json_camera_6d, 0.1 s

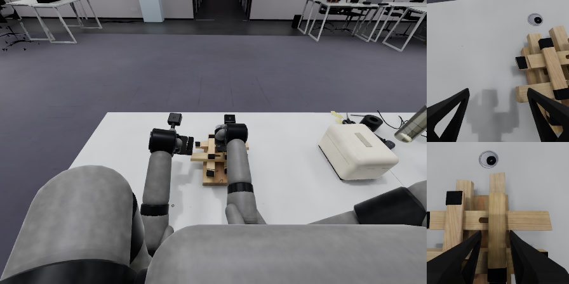R 61 15 738, 0 16 99, 100 2 0, 44. L -136 13 688, 8 6 99, 99 10 -9, 89. Base. Camera 633, 0 -69 -72
{"right": {"position": [0.061, 0.015, 0.738], "rotation": [0.017, -0.987, 0.159, 1.000, 0.017, -0.001], "gripper": 0.044}, "left": {"position": [-0.136, 0.013, 0.688], "rotation": [0.106, -0.993, 0.055, 0.991, 0.101, -0.089], "gripper": 0.089}, "base": [0.000, 0.000, 0.000]}

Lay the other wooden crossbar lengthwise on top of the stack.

{"right": {"position": [0.067, 0.000, 0.721], "rotation": [0.009, -0.991, 0.137, 1.000, 0.012, 0.022], "gripper": 0.083}, "left": {"position": [-0.136, 0.012, 0.688], "rotation": [0.106, -0.993, 0.055, 0.991, 0.101, -0.089], "gripper": 0.090}, "base": [0.000, 0.000, 0.000]}
